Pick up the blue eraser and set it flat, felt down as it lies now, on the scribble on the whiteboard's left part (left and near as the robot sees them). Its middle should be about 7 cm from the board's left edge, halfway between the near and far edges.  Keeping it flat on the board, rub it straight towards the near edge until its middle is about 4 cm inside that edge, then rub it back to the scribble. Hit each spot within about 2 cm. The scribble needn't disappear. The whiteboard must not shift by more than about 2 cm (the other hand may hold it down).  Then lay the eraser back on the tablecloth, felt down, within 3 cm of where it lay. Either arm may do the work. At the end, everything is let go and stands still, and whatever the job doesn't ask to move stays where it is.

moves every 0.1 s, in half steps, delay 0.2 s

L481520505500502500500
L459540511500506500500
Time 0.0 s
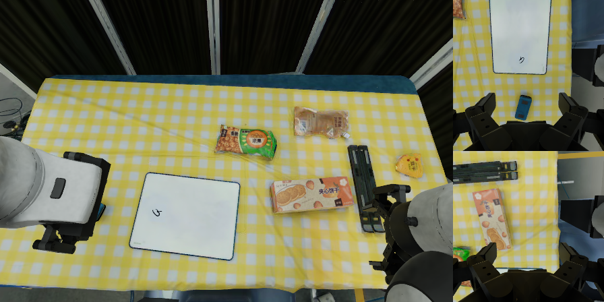C569 R563616255501600498491498400085e553528139 L440611267500600502490502400085e428529148

L446554516500506500500
L450552516500506500500
L458544513500506500500
L455546514500506500500
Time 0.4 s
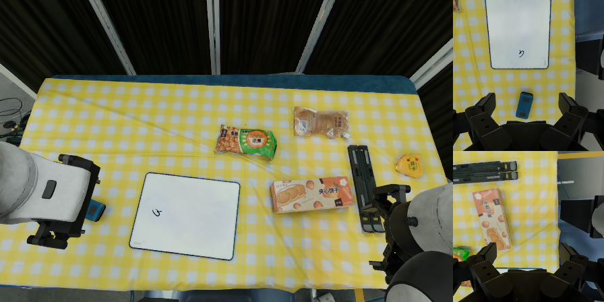C569 R563616255501600498491498400085e553528139 L432619269500600502487502401085e428527151

L451550514500506500500
L455548514500506500500
L455548514500506500500
L455548514499506502500
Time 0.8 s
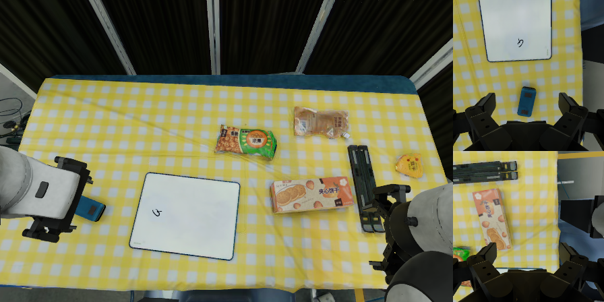C569 R563616255501600498491498400085e553528139 L424627271500600502483502401085e428525157

L456550512499506502500
L458552513500506500500
L456552512500506500500
L454550511500506500500
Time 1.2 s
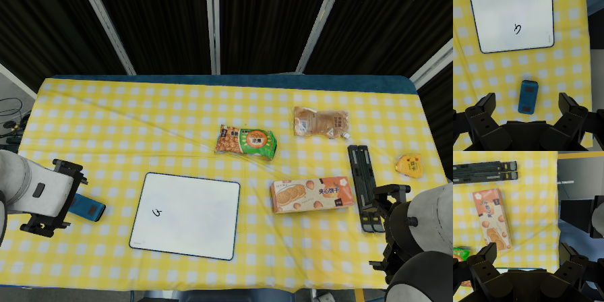C569 R563616255501600498491498400085e553528139 L414639274500600501478501402085e427522168

L458552513500508500500
L460552513500508500500
L460552513
L463554515500504500500
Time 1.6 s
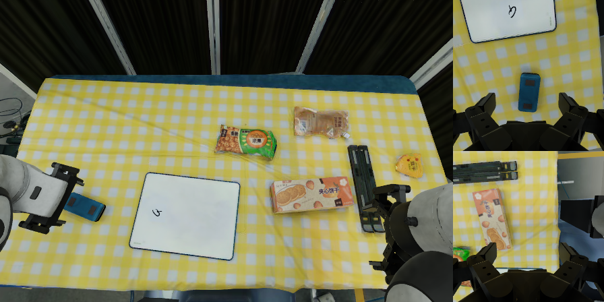C569 R563616255501600498491498400085e553528139 L405650276500600501473501404085e426521180

L466554514500506500500
L469552511500506500500
L482530508
L489524506501502498500
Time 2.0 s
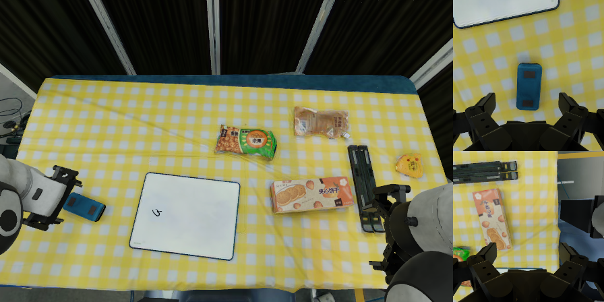C569 R563616255501600498491498400085e553528139 L397662278499600500469500405085e424522194

L491524507501504498500
L487532505
L491526507
L493516506500502500500
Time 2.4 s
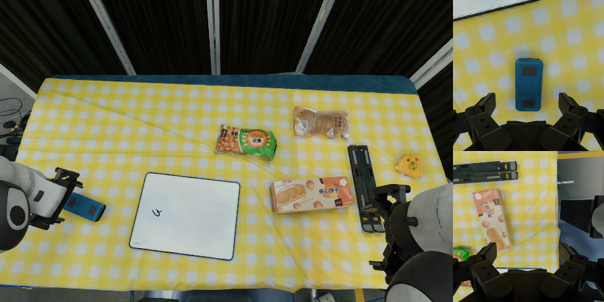C569 R563616255501600498491498400085e553528139 L395666278500600501467501406085e424523201

L494514504
L494514504
L494514504
L494514504500502500500
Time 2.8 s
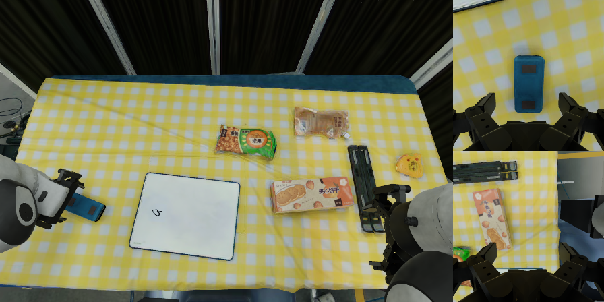C569 R563616255501600498491498400085e553528139 L393671279500600500466500406085e424524207

L495512502
L497506503
L499502502
hold
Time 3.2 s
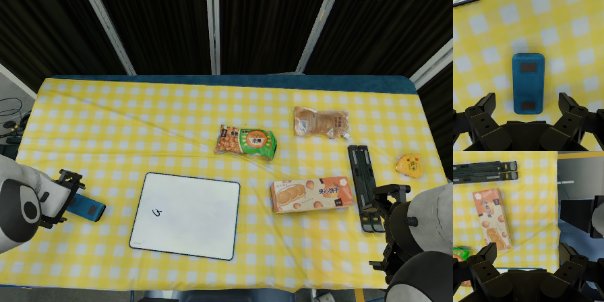C569 R563616255501600498491498400085e553528139 L392674279499600500465500406085e424525210

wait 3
L500520500500500500487
L500534500500502500487
L500540500500502500490
L500528504
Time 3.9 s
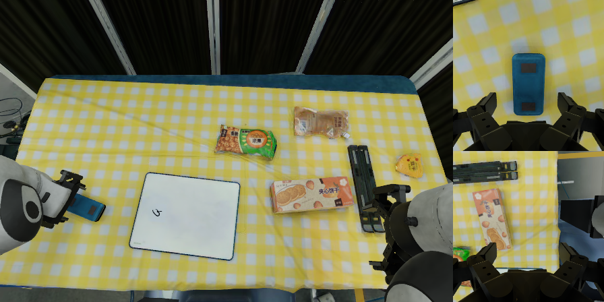C569 R563616255501600498491498400085e553528139 L392676279500600500465500406078e424526212

L500512504
L499512502
L500514500
L499516502
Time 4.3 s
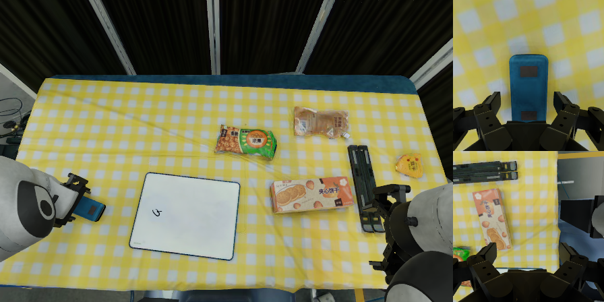C569 R563616255501600498491498400085e553528139 L392681279500600500464500407072e424529218

L499514502
L499510502
L499510502500500500460
L499508502500500500460
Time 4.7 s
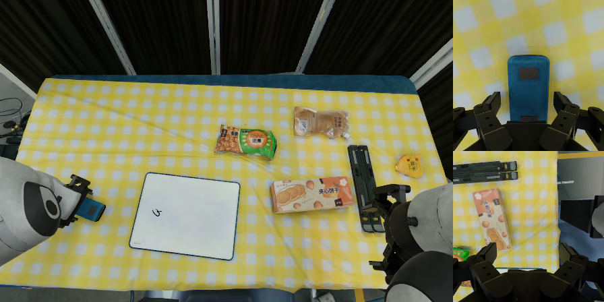C569 R563616255501600498491498400085e553528139 L392684279500600500464500407072e424530221

L499506502500500500460
L499502502500500500460
L499500502500500500460
L499500502500500500460
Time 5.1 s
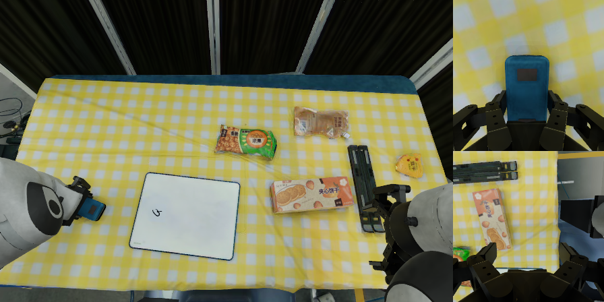C569 R563616255501600498491498400085e553528139 L392686279500600500464500407052e424531223

L508484501500500500460
L519466501
L545460497500496500490
L561466493500490500490
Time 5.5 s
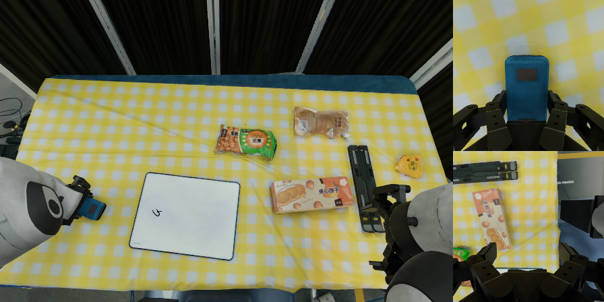C569 R563616255501600498491498400085e553528139 L393684280500600500464500407052e424530221

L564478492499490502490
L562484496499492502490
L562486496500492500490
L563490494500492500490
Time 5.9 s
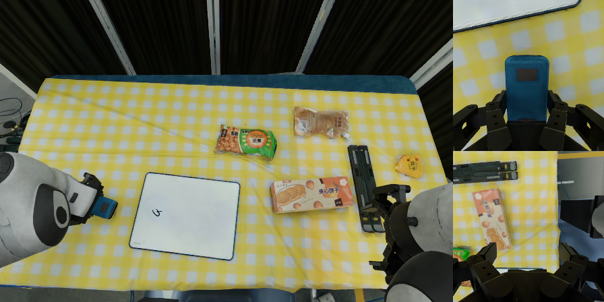C569 R563616255501600498491498400085e553528139 L405678279500600500470500405052e427526213

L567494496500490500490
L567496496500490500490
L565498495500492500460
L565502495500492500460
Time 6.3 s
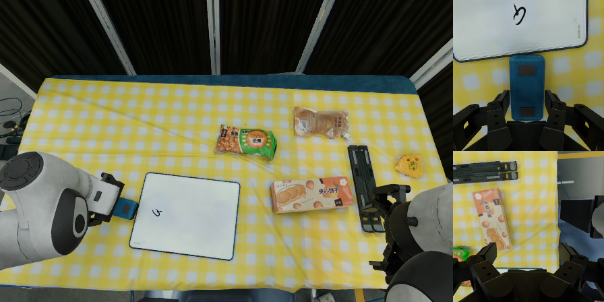C569 R563616255501600498491498400085e553528139 L417677279500600500476500403049e430525209

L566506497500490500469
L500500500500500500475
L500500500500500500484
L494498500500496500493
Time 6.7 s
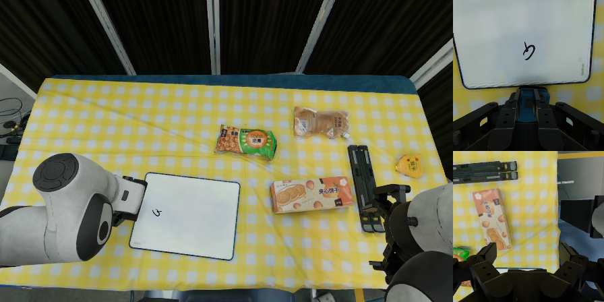C569 R563616255501600498491498400085e553528139 L432677278500600500481500402012e433525209

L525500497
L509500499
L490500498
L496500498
